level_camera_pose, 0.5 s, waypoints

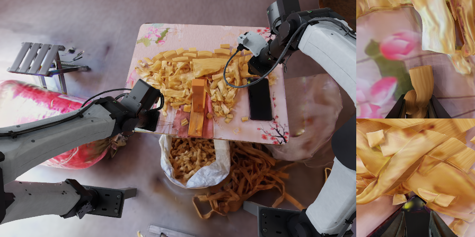R 228 533 359, -11 96 24, 69 -10 72, 24. L -130 596 210, 9 94 32, 96 0 -28, 21. Camera 611, -5 94 33, 100 5 0
R557633340489596524569490572024 L467649302509594532596500472021

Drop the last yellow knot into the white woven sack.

R557633335489598518568494573024 L467649302509594532596500473019
